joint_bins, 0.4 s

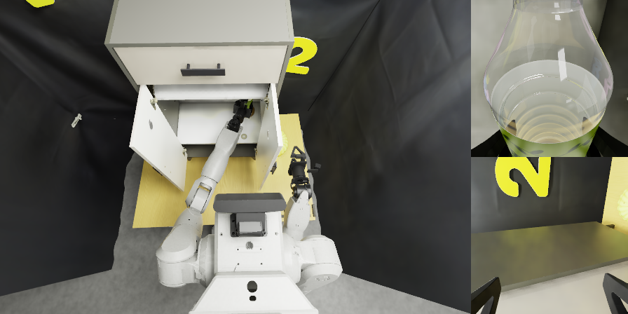R joints 24 9 -9 141 -89 -13 -46, 445 -257 542, 94 -3 -34, -34 -3 -94, 89. L joints 29 3 -28 -66 16 16 -2, 821 -42 429, 89 -37 -26, -38 -93 0, 58. Camera 60 31 1607, 33 0 -94, -2 -100 -1

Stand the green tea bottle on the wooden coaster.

128 128 128 128 128 128 128 254 128 129 125 127 131 128 126 102
